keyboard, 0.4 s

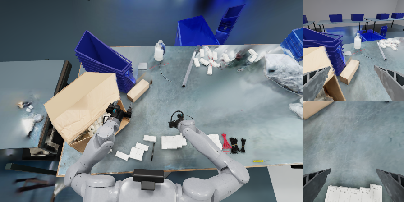R 192 1066 410, -11 86 49, 99 5 13, 78. L -148 838 442, 21 34 92, 97 0 -22, 78. Camera 1240, 1 88 48, 100 -2 0

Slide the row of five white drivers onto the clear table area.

R> a158 f30 s34 k8 q15 j6
